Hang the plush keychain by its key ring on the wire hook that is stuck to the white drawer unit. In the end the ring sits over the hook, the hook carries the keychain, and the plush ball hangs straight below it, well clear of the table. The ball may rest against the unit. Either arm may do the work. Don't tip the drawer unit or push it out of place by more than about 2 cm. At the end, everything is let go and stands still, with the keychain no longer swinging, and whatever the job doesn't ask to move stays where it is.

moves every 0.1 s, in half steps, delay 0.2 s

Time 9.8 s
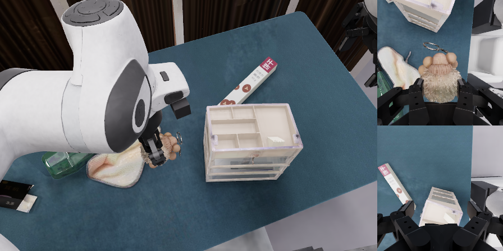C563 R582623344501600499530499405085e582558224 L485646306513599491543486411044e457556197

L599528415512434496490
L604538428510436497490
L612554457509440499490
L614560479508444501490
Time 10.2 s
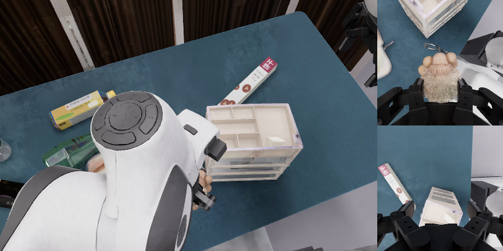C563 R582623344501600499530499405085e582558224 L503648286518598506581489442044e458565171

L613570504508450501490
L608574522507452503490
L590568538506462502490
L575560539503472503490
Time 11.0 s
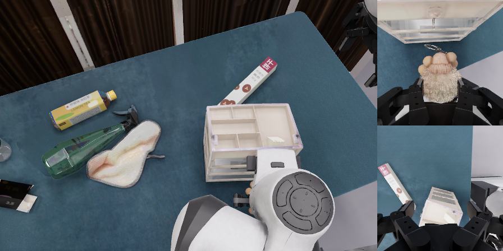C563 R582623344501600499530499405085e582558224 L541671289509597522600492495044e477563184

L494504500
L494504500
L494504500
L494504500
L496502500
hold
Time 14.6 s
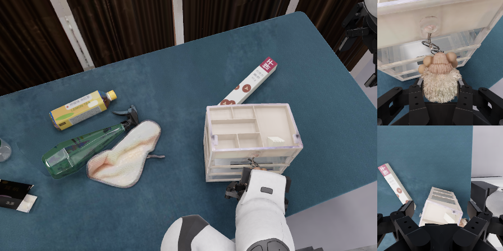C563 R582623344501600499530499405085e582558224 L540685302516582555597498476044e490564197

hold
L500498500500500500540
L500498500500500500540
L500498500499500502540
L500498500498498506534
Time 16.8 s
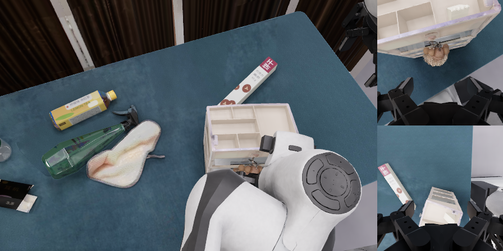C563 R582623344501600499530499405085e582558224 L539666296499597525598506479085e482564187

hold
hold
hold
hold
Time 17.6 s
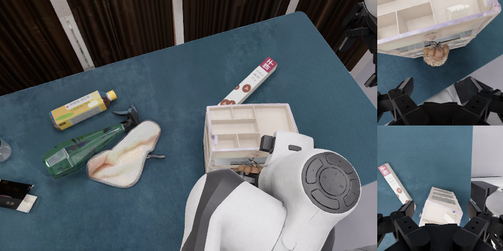C563 R582623344501600499530499405085e582558224 L539667296500597525598506479085e482564187

hold
hold
hold
hold
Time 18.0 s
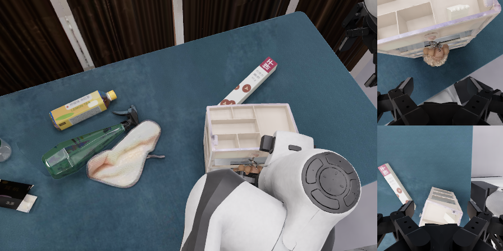C563 R582623344501600499530499405085e582558224 L539667296500597525598506479085e482564187

done
